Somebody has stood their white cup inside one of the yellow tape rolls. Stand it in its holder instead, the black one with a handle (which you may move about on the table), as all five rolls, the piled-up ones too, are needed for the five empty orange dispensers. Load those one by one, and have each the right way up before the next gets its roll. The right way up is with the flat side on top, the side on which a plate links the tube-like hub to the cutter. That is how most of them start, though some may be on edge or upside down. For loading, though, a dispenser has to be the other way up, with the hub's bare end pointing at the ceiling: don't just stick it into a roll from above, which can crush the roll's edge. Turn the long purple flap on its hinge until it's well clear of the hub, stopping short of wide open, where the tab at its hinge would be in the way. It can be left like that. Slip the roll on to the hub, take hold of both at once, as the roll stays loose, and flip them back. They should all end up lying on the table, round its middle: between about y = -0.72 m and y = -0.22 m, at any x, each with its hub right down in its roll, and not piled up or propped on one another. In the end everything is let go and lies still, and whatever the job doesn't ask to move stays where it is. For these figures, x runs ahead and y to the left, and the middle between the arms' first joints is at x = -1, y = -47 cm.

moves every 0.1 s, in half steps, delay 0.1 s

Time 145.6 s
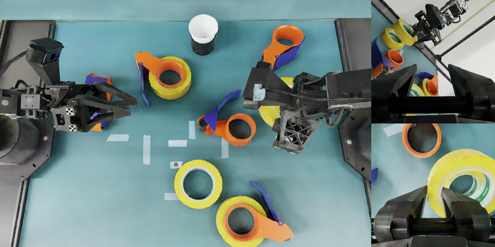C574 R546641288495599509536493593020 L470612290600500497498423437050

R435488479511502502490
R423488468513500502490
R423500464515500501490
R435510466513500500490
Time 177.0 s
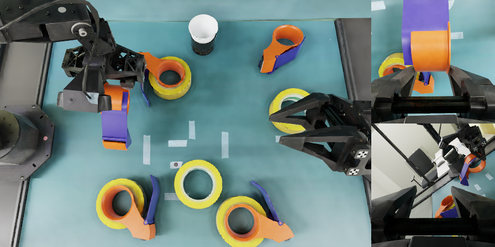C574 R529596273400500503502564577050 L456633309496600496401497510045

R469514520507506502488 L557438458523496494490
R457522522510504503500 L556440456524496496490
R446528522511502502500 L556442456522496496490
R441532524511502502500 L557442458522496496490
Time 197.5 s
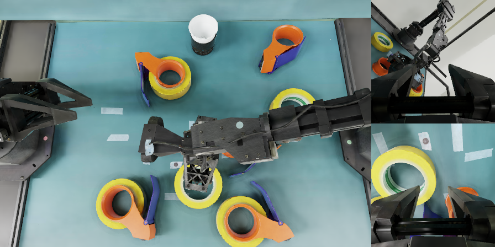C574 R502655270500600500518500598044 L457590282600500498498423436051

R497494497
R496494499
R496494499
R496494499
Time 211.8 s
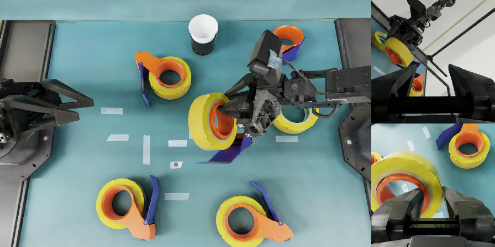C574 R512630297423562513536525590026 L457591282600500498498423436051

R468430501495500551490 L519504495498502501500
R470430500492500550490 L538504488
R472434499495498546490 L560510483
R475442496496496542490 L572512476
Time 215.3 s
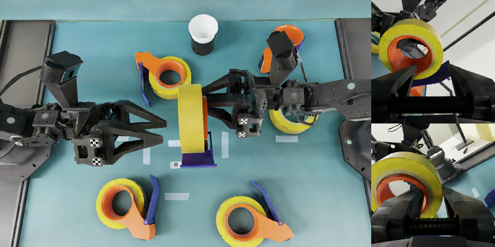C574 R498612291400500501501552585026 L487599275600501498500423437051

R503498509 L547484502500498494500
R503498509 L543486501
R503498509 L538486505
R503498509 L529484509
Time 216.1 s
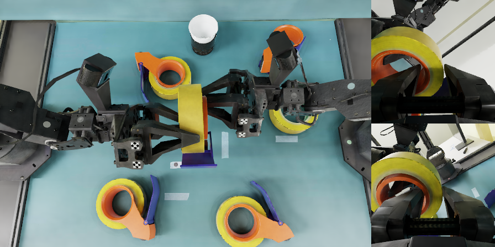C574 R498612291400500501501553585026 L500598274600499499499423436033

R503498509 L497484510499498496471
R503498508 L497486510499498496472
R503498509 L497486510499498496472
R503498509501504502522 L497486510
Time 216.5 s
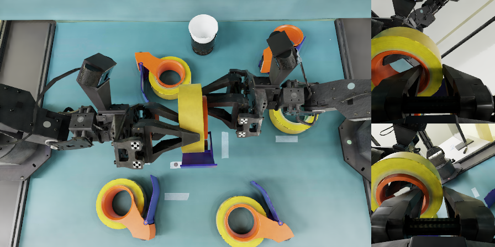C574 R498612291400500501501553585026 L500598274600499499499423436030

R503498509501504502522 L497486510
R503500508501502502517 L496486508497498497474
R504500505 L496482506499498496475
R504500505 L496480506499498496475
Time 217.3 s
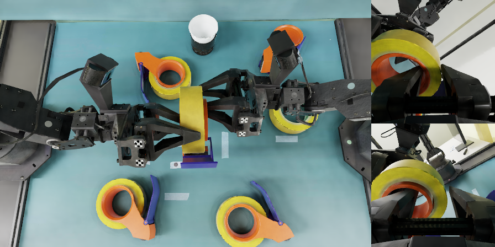C574 R498612291400499501501553585048 L500600275600502500501422437026

R564502507 L453488500510504505490
R579502507 L445502494520508514490
R566504506 L453504494518508515490
R565506504502502499507 L461508493518510515490
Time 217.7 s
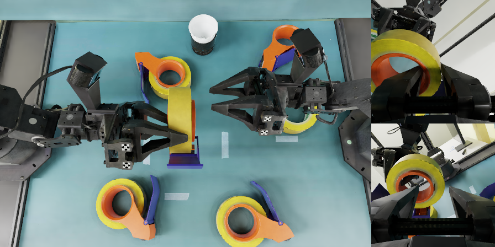C574 R508611292400499502501553585048 L494602274600509497505427432026

R575510503499502498507 L463512492519512517490
R573510503 L466512495519510517490
R575508503 L467520497522510520490
R580510499 L465526498525512523490
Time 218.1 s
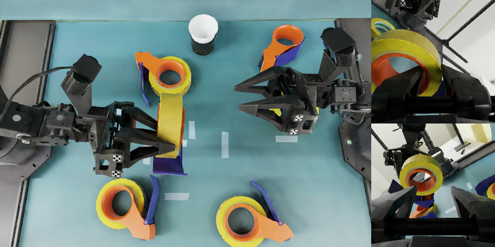C574 R520610292400498502500553585054 L489607272597522492508436424026

R559510498 L473516501516508515490
R530502502 L472520504517510517490
R513494502 L468526505523512522490
R508498504 L463536505527514528490
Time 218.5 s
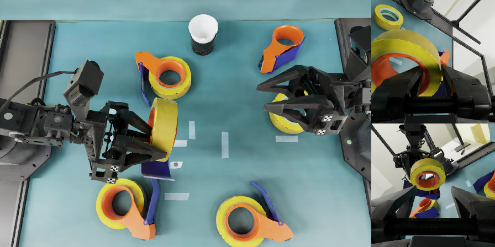C574 R529608291400497502500553585054 L485613270592537488510447416026

R502504506 L463538505525516529490
R498508507 L467536508525516529490
R498508505 L469530507521516529490
R498508507 L471528508519516529490
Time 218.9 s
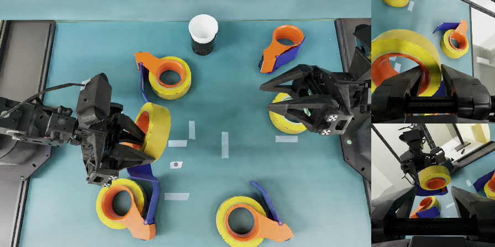C574 R530608291400498501500552585054 L478624270580559487510465407026

R498508505 L474530511520516531490
R498508507 L474532511520516531490
R498508507 L475532513520516531490
R498508507 L476530515520516533490
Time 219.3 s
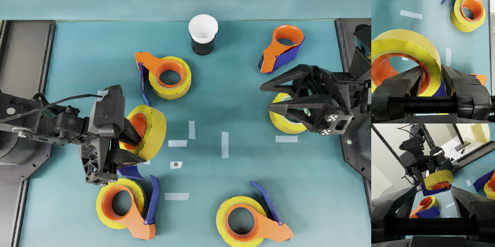C574 R530608291400498501500552585054 L472633271563576487505479402026

R496508506 L476530517520516533490
R498508505 L476526517519516534490
R498506505 L475526518516516532490
R498506505 L475524520515518535490
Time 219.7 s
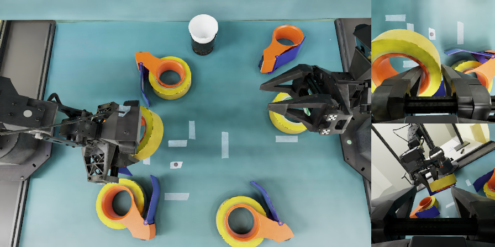C574 R530608291400499502501553585054 L467641272543590491497491400026

R498506505 L478524521515516535490
R498506505 L478520521513516536490
R497506503 L478520521511516536490
R497506503 L478520523511514536490
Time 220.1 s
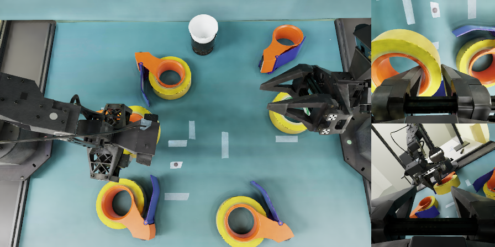C574 R530608291400499502501552585054 L462647275519598496486498401026

R497504503 L478520523511514536490
R497506503 L482532519507512531490
R498506505 L486536516505508526490
R497506503 L493534515504506518490
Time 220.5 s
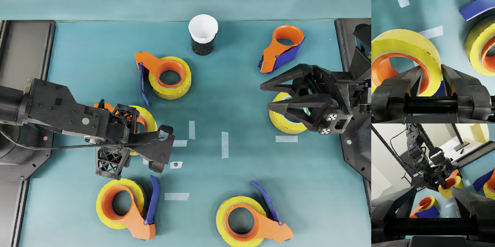C574 R530608291400499502501553585054 L458655277496600501476500403026

R497504503 L496518512503502509490
R497506503 L499512509
R498506505 L500510506
R498506505 L502510506
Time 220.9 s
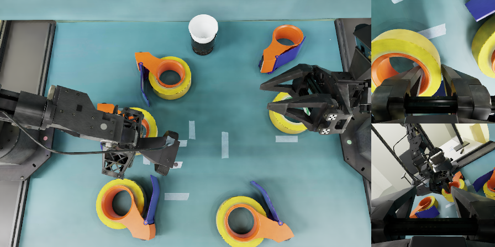C574 R530608291400499502501553585054 L457661278489599503473500404026

R497506503 L498510505
R497506503 L494510506
R497506503 L492504507
R497504503 L492504507
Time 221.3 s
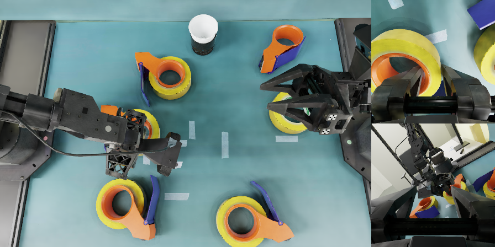C574 R530608291400499502501553585054 L458664278489599503473500404026

R498506505 L492506507
R498506505 L492506507
R497506503 L492500507501498502519
R497506503 L489500506501498502519
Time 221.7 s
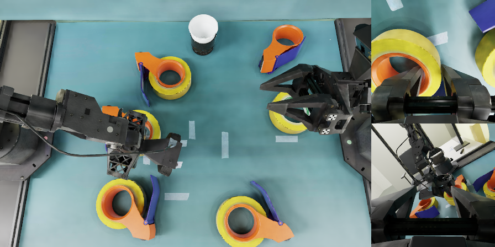C574 R530608291400499502501552585054 L458665279490599503473500404027

R497506503 L491498505500498500516
R498506505 L492494503
R498504505 L491494503
R497506503 L489494504
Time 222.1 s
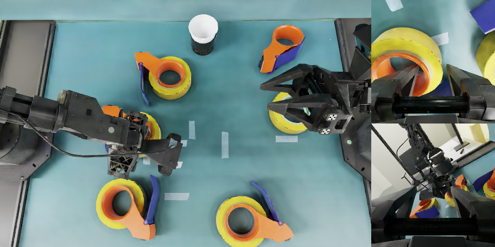C574 R530608291400499502501553585054 L458666279489599503473500404044

R497506503 L489494504
R497506503 L491494503
R498504505 L491494503
R498506505 L491494503
R497506503 L491494503
R497506503 L491494503
R497506503 L491494503
R498506505 L493492505
R497506503 L495492504
R497506503 L497496503
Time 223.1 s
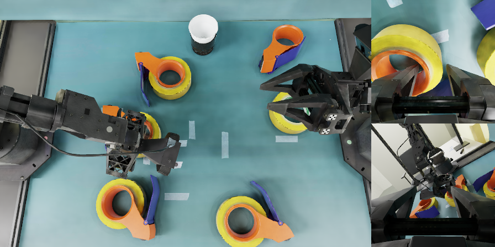C574 R530608291400499502501553585054 L457665279489599503473500404044

R496504501 L498496501
R498506505 L500496500
R497506503
R497506503 L499496503
R497506503
R497504503
R499504503
R497504503
R497506503
R497506503
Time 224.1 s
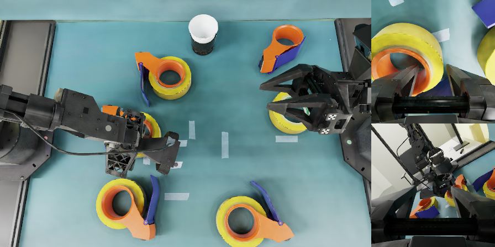C574 R530608291400499502501553585054 L457665279489599503473500404044

R499504503
R497504503
R497506503
R498508511507504495476 L502482499
R497510520514508493476 L502464499
R496514531523510487486 L504440499499500496511
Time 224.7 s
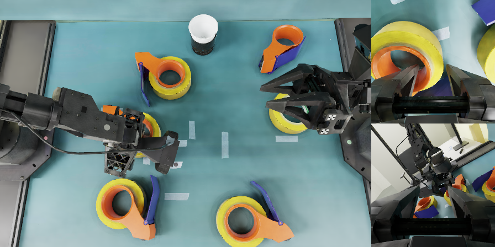C574 R530608292400500503502551586038 L456664280489599503474500404044

R497518537528512483500 L508424497498500488512
R497514537524512485500 L510428498497500486507
R497516539528514483500 L511434500497502475500
R499516545533514480500 L511440500495504463500
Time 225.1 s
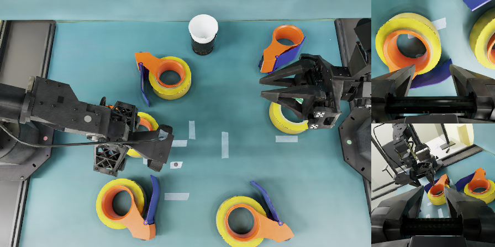C574 R530611297401507510512536592030 L456652279494600502474500404055

R501520551534514475500 L511450500497504456500
R503522554533516473500 L509462501496502455500
R505520554535514473500 L509470501496502455500
R504522552534512471500 L509472501496504455500
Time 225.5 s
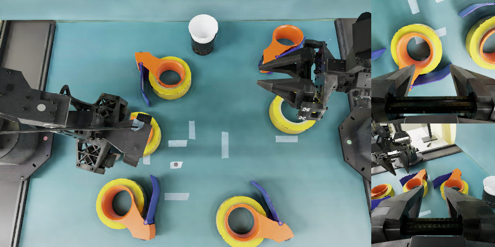C574 R530614306404518521523513596030 L457643279520598499473505404055

R506522553531510469500 L511472500496504455500
R507522555529510468500 L513472500496502455500
R509522554530508466500 L513470500497502456500
R510522552529506464500 L513470502499502456500
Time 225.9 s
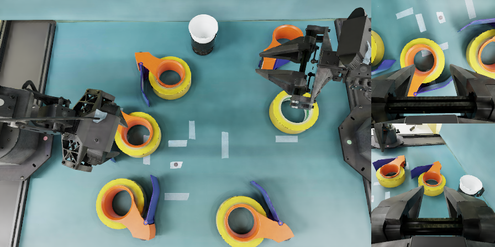C574 R532618315411531532529484594030 L459636280550586496473512404055

R512522551527504463500 L513470502499502456500
R511522549525504463500 L515468501499502456500
R514520550526502461500 L516466503501502455500
R515520548524500461500 L514464503501502455500
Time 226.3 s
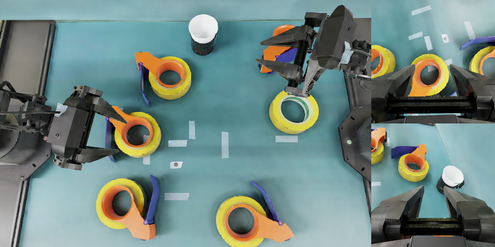C574 R534621322419543539525465590030 L460630280570572495475517405055

R515520548522498460500 L514464503501502455500
R517520547521496458500 L514462503499500456500
R519518546517496458500 L513460506499498456500
R518520544511496460500 L513458506501500455500
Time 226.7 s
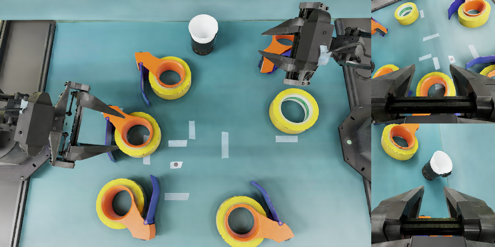C574 R537625331432557546508443582030 L462621280589546495482525405055

R519518542507496461500 L513456506501500457500
R519520540508492459500 L510456505503502456500
R518518538507490459500 L508456505503500456500
R520518537506490457500 L506454506503500456500
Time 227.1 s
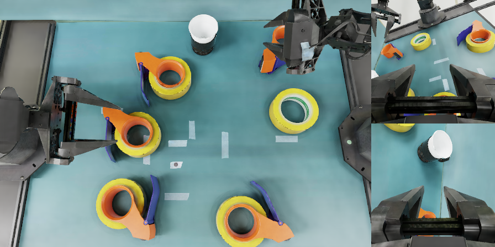C574 R540628338446569547488438577030 L463612282598519495490531405055

R519518536504488458500 L506462506502498465500
R519518534502484459500 L508474505503498473500
R519516534500484460500 L508492504502498487500
R520516533496484461500 L506502500
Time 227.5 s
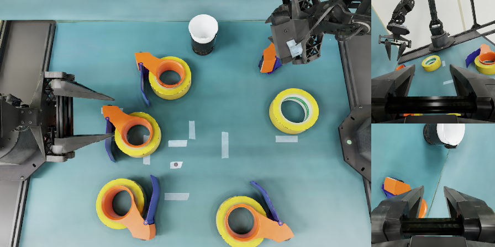C574 R543631343459579546467441573030 L463605282600501496496534406055

R520518531494482460500 L506510500
R517516530492480460500 L508512497
R517518530491478463500 L508510497
R518518527489478464500 L508512497
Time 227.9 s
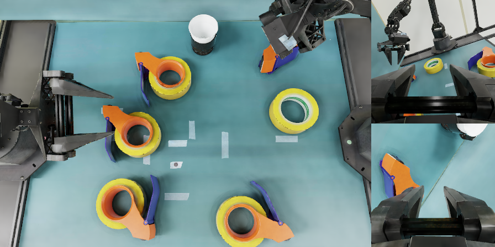C574 R546634348474588539444453568030 L463605283600499497498534406055

R518518525485478465500 L508512497
R517518524483476466500 L508510497
R517518524482476468500 L508510497
R517518524480474469500 L508510497
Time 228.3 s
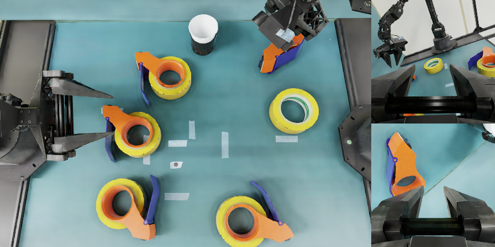C574 R549638353489595529425473561030 L463605283600499497498534406055

R514518522477474472500 L508510497
R514518522476474475500 L508510497
R514522521474474475500 L508510497
R515524518473472478500 L508510497
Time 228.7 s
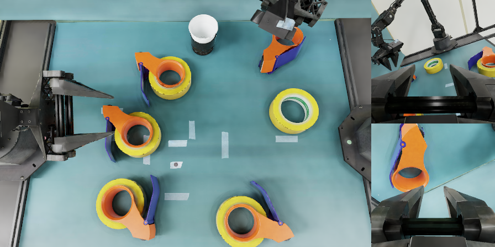C574 R552642357504599514411497546030 L463605283600499497498534406055

R514528514479480484500 L506506498
R510528509486486490500 L506504498
R508526505489492493500 L506504498
R505520502492494495500 L505504496
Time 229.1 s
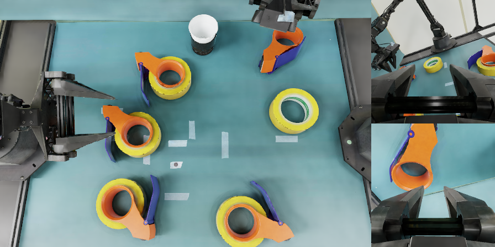C574 R553648360511599506407508537030 L463606283600500497497534406055

R507516502492494496500 L506504498
R505508502495496498500 L506504498
R507508502 L506504498
R504508501 L506504498
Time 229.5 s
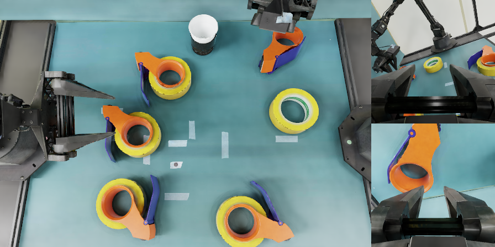C574 R554651360513599503407511534030 L463606283600500497498534406055

R506510498 L506504498
R508510497 L506504498
R507506495 L506504498
R509504497 L506504498
